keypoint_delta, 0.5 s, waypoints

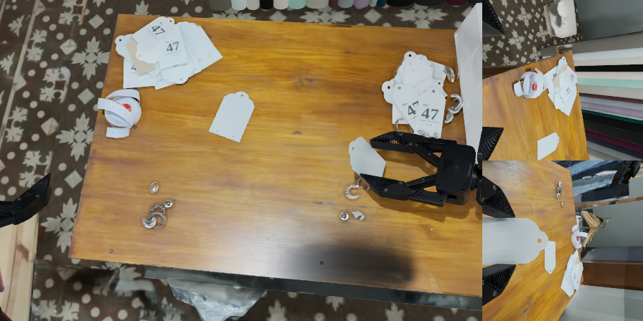R 162 781 247, -88 36 30, 33 3 94, 59. L -394 712 237, 38 56 74, 90 -3 -44, 103. Camera 879, -7 95 31, 100 7 0

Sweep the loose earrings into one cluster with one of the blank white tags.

R508541490500485493479481472
